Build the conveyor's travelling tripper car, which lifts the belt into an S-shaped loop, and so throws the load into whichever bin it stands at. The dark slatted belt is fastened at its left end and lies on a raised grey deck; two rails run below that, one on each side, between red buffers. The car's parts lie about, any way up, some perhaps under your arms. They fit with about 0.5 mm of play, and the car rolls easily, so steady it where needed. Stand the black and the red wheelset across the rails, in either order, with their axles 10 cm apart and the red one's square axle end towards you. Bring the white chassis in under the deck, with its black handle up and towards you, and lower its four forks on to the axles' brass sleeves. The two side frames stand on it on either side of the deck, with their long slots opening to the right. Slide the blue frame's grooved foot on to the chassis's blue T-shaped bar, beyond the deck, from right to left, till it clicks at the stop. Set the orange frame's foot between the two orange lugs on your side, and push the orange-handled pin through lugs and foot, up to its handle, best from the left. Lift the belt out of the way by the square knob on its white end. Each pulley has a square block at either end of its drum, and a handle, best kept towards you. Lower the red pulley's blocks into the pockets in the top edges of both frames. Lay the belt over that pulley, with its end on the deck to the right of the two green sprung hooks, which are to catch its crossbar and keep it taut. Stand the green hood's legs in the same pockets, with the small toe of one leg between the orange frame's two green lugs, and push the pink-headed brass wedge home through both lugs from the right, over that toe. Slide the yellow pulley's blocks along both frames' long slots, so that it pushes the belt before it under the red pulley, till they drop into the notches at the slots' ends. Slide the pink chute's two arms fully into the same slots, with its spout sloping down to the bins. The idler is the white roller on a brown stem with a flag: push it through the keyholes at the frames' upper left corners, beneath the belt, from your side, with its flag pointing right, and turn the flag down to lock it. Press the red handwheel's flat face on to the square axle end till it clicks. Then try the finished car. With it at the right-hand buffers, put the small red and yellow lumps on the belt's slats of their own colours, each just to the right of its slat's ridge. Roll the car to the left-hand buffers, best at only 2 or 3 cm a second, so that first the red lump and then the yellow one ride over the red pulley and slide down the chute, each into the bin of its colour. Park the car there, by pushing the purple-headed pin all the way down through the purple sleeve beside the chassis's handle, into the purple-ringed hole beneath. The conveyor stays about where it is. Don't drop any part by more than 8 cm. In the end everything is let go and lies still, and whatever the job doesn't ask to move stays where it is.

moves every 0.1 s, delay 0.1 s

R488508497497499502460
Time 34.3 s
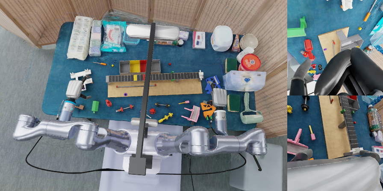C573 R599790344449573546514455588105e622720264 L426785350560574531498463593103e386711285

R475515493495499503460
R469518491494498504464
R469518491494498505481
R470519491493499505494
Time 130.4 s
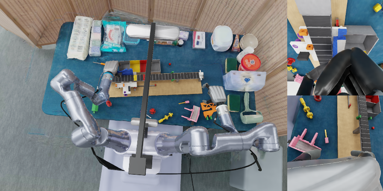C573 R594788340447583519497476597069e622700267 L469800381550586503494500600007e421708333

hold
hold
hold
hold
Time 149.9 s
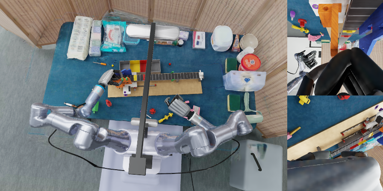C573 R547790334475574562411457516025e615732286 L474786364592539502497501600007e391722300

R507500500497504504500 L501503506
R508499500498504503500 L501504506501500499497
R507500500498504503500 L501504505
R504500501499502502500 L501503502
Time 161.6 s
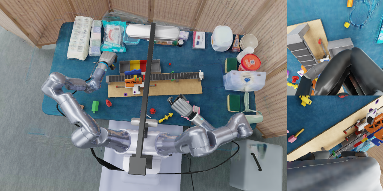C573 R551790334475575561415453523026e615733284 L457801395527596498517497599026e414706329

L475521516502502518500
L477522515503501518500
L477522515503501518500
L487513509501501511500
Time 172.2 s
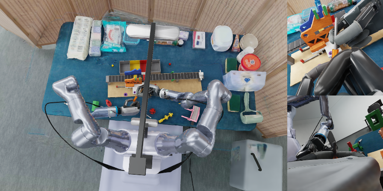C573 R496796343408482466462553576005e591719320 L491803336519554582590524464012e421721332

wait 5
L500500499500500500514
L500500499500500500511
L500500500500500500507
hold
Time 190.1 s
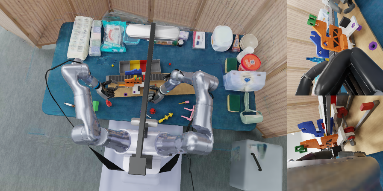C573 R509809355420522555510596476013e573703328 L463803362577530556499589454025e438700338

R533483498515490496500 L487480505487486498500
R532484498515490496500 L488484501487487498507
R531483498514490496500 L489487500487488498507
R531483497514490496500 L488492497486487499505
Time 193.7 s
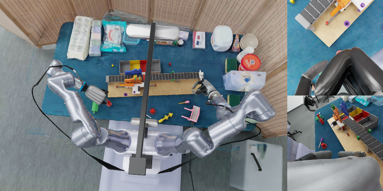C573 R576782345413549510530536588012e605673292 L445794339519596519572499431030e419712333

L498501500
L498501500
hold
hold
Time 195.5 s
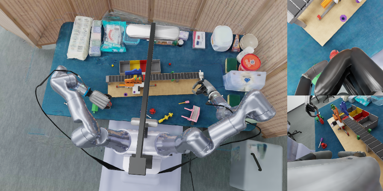C573 R576782345413549510530536588012e605673292 L449804335518597519572500431030e421716333

L502503502500500500488
L502502502500500500488
L502501502501500499475
L502500502501500499480
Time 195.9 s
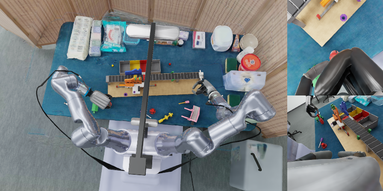C573 R576782345413549510530536588012e605673292 L449805335517597518572500431019e421718333

L502500501500500499489
L502500501500500499489
L502500501500500500489
hold
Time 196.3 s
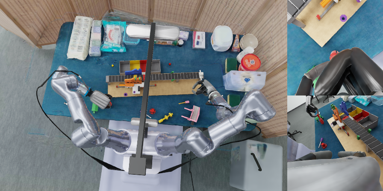C573 R576782345413549510530536588012e605673292 L449805335518597518572500431015e421718333

hold
hold
hold
R509503512503495495522 L502488501502500500490
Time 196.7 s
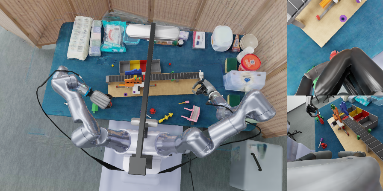C573 R576782345413549510530536588012e605673293 L449805335518597518572500431015e421717333

R518507523506491490522 L504475500504500499490
R515506520505493492513 L503478499
R513506519505493492505 L508486498507498500490
R517507524506491489500 L515488499514498499490
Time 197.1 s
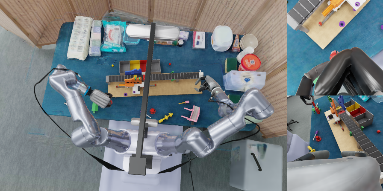C573 R583785353420559505525526593027e605677295 L452798336519594527572505431015e422707334

R513504521505493492500 L512490497510498499490
R512505521505493492500 L513493497510497499490
R516508524506491489500 L517493499515497498490
R512505520505493492500 L513494498510498499490
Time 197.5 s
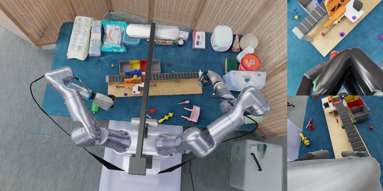C573 R589788360428569501518517597027e606680298 L457795336520588543574515435015e423698333

R512505520504492492500 L513494498510498499490
R517507524505490490500 L517492500515498498490
R513505519504493492500 L513494497509497498490
R513507518505494492500 L512495497509497499490
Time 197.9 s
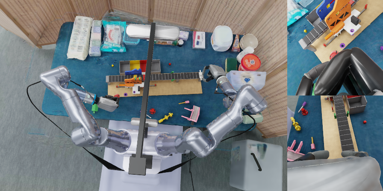C573 R596790369437578498508509599027e606686302 L463793336521578559576525440015e421692331

R517508524506491490500 L515494499514497498490
R513506519505493493500 L512495497509497498490
R504512513503495495500 L513495497511497498490
R499520512503496495500 L517492500517498498490
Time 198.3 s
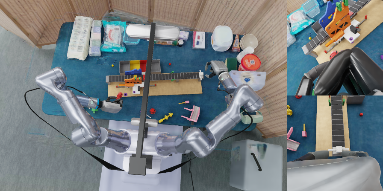C573 R602793377447585498499502600027e607692305 L468791335521566572578534447015e417692328

R497514508502498497500 L520492497516497498490
R498503503 L520492497516496497490
R500498502 L520493496516496497490e474526486
R499498501 L520493496516496497490
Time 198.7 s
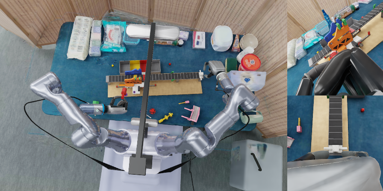C573 R601798379451587498496500600027e607697307 L476787335519540590580546462015e408699323

R499498501 L521492498516496496490
R499498501 L521493497516497496490
R500499501 L521493498516497496490
L521492498516496496490
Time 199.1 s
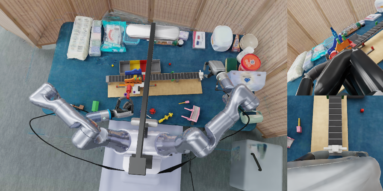C573 R601798379451587498497500600027e607697306 L483784335518517597583551476015e401713318

L520492499515496496490
L516493500513497497490
L513494501511498498490
L506497501505498498490
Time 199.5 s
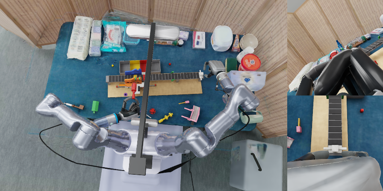C573 R601798379450587498497500600027e607697306 L491781334515494599585552490015e400729312

L505497501504498498490
L506496501506498499490
L507496501506499498490
L506497501506499498490
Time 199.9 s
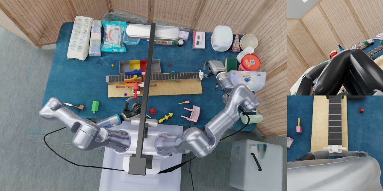C573 R601798379450587499497500600027e607697306 L494780334514487598586551495015e401735310

L506496501506499499490
L506496500505498499490
L504497501504498499490
L501499501
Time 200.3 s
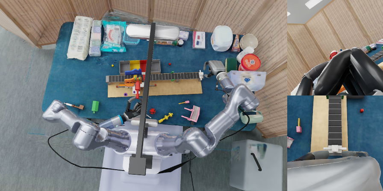C573 R601798379450587499497500600027e607697306 L496779334512479597586550500015e402740308

L499498501
L499498501
L499498501
L500498501
hold
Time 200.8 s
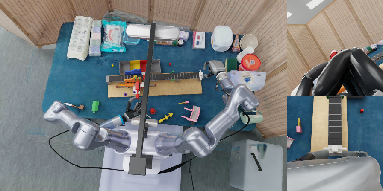C573 R601798379450587499497500600027e607697307 L496779334512478597587550501015e402741307

hold
R497505500
R495508500
R495508499
R496506500
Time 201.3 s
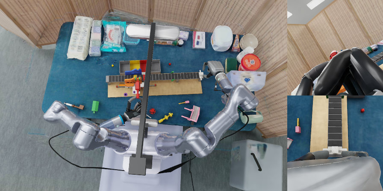C573 R600799379450587498496500600027e606698307 L496779334511478597587550501015e402741307

R496506500
R496507500
R497506500
R498505500500500500488
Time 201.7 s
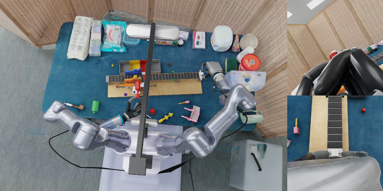C573 R598802379450587498496500600027e606700308 L496779334511478597587550501015e402741307

R498504500500500500488
R499502500500500500475
R500501500500500500482
R500500500500500500488
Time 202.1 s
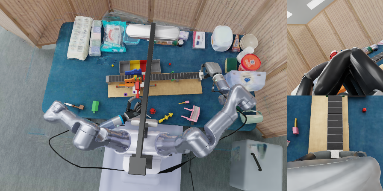C573 R598803379450587498496500600016e606701308 L496779334511478597587550501015e402741307

R500500500500500500488
R500500500500500500488
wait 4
R498485500
R496470500
R494464500
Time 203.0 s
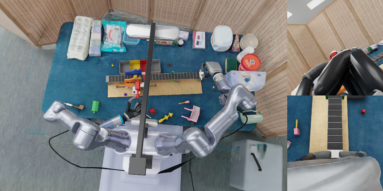C573 R598799379450587499497500600015e606698307 L496779334511478597587550501015e402741307

R496478500
R496478500
R494470500
R494464500
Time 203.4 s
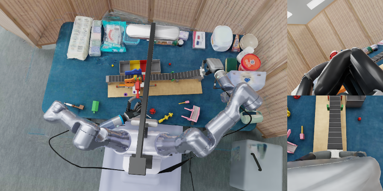C573 R596788379450587499497500600015e605688305 L496779334511478597587550501015e402741307

R496478500
R495478500
R492470500
R491464500
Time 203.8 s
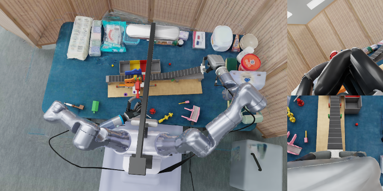C573 R593775379450586498497500600015e602677300 L496779334511478597587550501015e402741307

R495478500
R494478500
R490470499
R489465499
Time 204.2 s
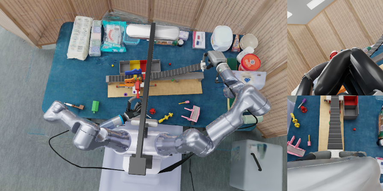C573 R590766379450586499497500600015e600670296 L496779334511478597587550501015e402741307

R494479500
R493479500
R488471499
R486466499
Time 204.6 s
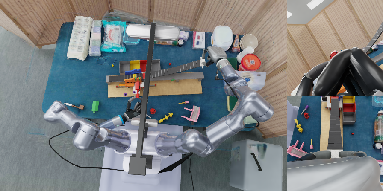C573 R587755378450586499497500600015e597664290 L496779334511478597587550501015e402741307

R492479500
R492480500
R487472499
R485466499
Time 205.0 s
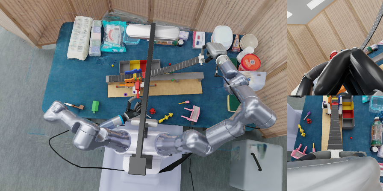C573 R581743378449586499497500600015e595659283 L496779334511478597587550501015e402741307

R492480500
R492481500
R486474499503500499490
R490481499502499499490
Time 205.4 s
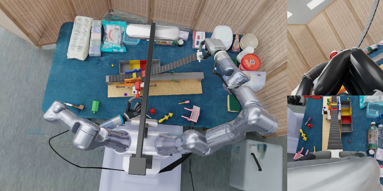C573 R576734378450586501498498600015e592656278 L496779334511478597587550501015e402741307

R497492500497498500490e477488505
R494485500496499499490e466483505
R497484499497498497490e471485502
R491472498498499497490e470485493
